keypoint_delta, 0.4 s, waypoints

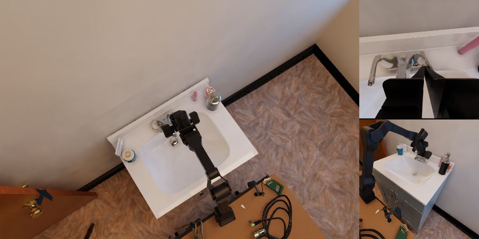R -15 1404 385, -29 77 57, 90 1 44, 0. Camera 1475, 0 96 27, 100 0 0

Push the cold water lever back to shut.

R512505518506500505506500503
